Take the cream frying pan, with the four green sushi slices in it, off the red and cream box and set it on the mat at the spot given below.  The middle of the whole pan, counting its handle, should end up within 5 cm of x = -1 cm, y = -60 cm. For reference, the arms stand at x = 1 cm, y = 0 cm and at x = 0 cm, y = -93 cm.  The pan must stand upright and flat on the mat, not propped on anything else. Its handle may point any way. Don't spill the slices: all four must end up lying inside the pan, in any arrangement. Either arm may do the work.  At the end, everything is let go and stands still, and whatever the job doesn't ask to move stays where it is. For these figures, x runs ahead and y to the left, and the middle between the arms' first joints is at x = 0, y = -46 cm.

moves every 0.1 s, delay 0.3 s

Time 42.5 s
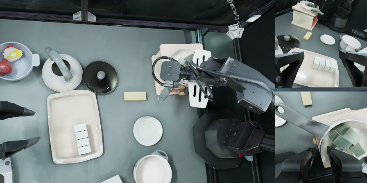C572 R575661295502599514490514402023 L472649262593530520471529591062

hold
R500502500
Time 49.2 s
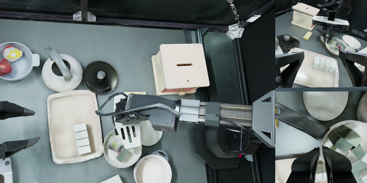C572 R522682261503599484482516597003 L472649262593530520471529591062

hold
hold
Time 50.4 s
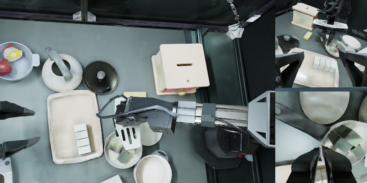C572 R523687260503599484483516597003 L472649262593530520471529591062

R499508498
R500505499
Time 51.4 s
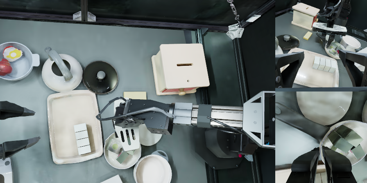C572 R523689259503599484483516597003 L472649262593530520471529591062

hold
R500489502
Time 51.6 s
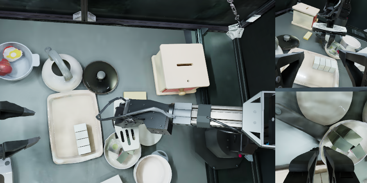C572 R523690259503599484483516597020 L472649262593530520471529591062

R499480504
R497465507
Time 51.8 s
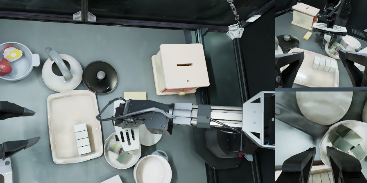C572 R523690259504599484483517597022 L472649262593530520471529591062

R495453510
R495448518
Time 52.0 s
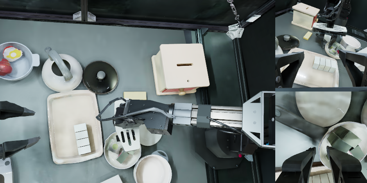C572 R524687259506598483482518597022 L472649262593530520471529591062

R495446525501501503500
R496451535501502503500
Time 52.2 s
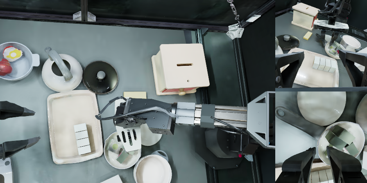C572 R524682259506598483481518597022 L472649262593530520471529591062

R497456542501501503500
R498467547
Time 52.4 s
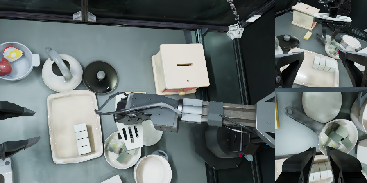C572 R523674262506598483482518597022 L472649262593530520471529591062

R497474549
R498483543
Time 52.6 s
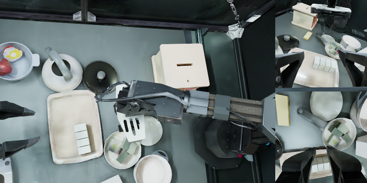C572 R522666270505598483481518596022 L472649262593530520471529591062

R498489536
R498493522
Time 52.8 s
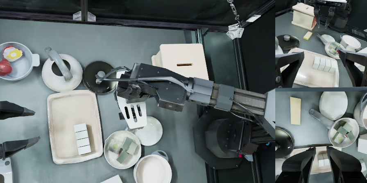C572 R522663276504598483481518596022 L472649262593530520471529591062

R498495512
R498496506
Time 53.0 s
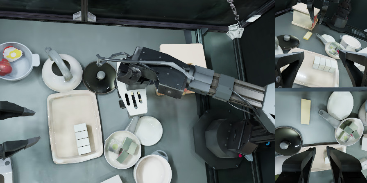C572 R521661282504598483481518597022 L472649262593530520471529591062

R498496506
R498496506
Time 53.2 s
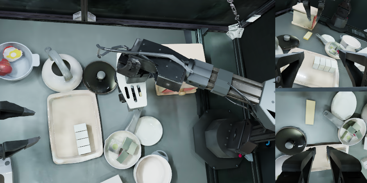C572 R521661283504598483481518597022 L472649262593530520471529591062

R499496505
R499497505
R500498503
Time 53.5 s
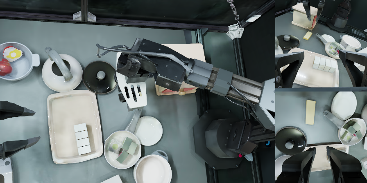C572 R521661283503598483481518597022 L472649262593530520471529591062

R500498502
hold
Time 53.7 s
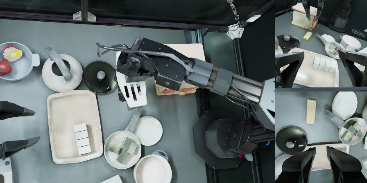C572 R521661284503599483482517597022 L472649262593530520471529591062

hold
hold
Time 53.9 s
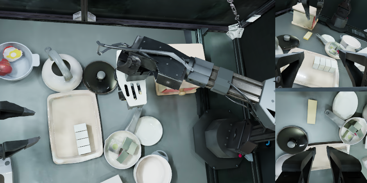C572 R521660285503599483482517597022 L472649262593530520471529591062

hold
hold
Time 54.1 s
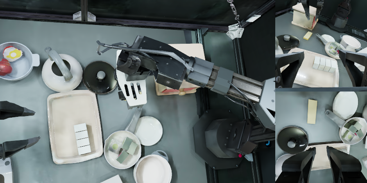C572 R521660285503599483482517597022 L472649262593530520471529591062

hold
hold
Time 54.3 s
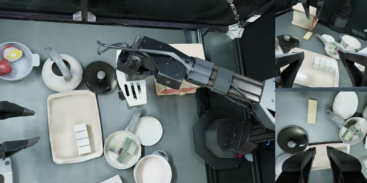C572 R521660285503599483482517597022 L472649262593530520471529591062

hold
hold
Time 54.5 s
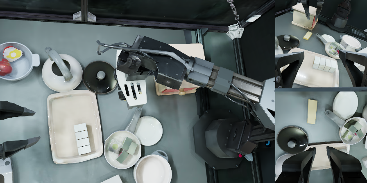C572 R521660285503599483482517597022 L472649262593530520471529591062

hold
hold
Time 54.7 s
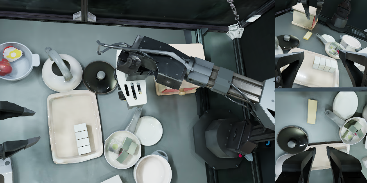C572 R521660285503599483482517597022 L472649262593530520471529591062

hold
hold
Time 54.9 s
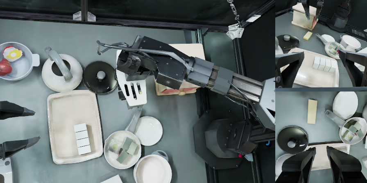C572 R521660285503599483482517597022 L472649262593530520471529591062

done
